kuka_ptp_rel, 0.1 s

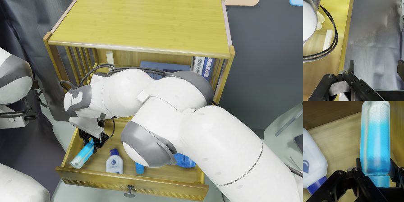R joints 62 59 -12 -82 47 125 41, 339 283 81, -40 20 -89, 35 93 5, 44. L joints -15 -54 24 -163 -137 202 142, 338 424 440, 75 6 -66, -17 98 -9, 70. Camera -127 -38 960, 65 8 -75, 13 -99 0

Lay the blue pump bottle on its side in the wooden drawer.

R: PTP_REL {A1 0.04, A2 0.56, A3 0.02, A4 0.41, A5 0.04, A6 0.16, A7 0.11}
R: GRIP(3.6)
L: GRIP(69.7)
